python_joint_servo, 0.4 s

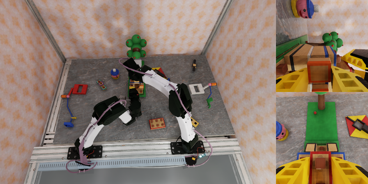R joints 40 120 108 -43 26 34, 452 -20 153, 66 -2 -75, -3 -100 -1, 31. L joints -53 132 54 80 -65 -88, 374 14 86, 99 15 1, -1 0 100, 31. Camera -175 4 956, 52 -3 -85, -5 -100 0
right.servo_j([0.695, 2.100, 1.877, -0.758, 0.458, 0.598])
right.gripper.move(0.031)
left.servo_j([-0.925, 2.304, 0.934, 1.401, -1.128, -1.541])
left.gripper.move(0.031)

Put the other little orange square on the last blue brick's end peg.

right.servo_j([0.696, 2.099, 1.877, -0.753, 0.469, 0.604])
right.gripper.move(0.000)
left.servo_j([-0.927, 2.290, 0.933, 1.357, -1.120, -1.566])
left.gripper.move(0.000)
